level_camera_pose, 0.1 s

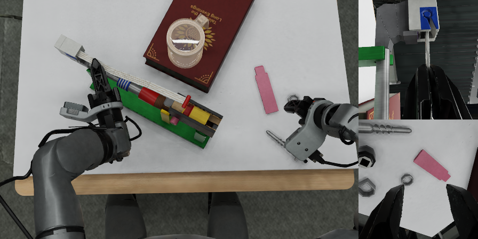R 245 834 167, -25 94 24, -79 -34 52, 45. L -171 797 263, -28 -2 96, 4 -100 -1, 2. Camera 952, 0 98 18, 100 0 0
R561709292475594524421466552045 L457699316472498596504400499002

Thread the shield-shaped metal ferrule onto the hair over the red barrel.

R569714290489594531413476543044 L457699316472498596504400499000
